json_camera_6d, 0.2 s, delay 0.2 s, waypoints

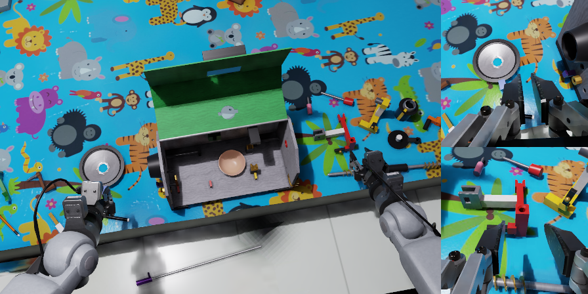R 393 13 1381, -9 -53 84, 98 -19 -1, 43. L -286 105 1201, 0 -33 94, 100 -1 0, 10. Camera 1605, 0 -36 -93
{"right": {"position": [0.393, 0.013, 1.381], "rotation": [-0.165, -0.828, -0.536, 0.982, -0.189, -0.011], "gripper": 0.043}, "left": {"position": [-0.286, 0.105, 1.201], "rotation": [-0.009, -0.945, -0.328, 1.000, -0.009, 0.000], "gripper": 0.010}}

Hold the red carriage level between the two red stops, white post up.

{"right": {"position": [0.390, -0.004, 1.409], "rotation": [-0.164, -0.828, -0.536, 0.982, -0.188, -0.010], "gripper": 0.042}, "left": {"position": [-0.287, 0.105, 1.201], "rotation": [-0.010, -0.945, -0.328, 1.000, -0.010, 0.000], "gripper": 0.010}}
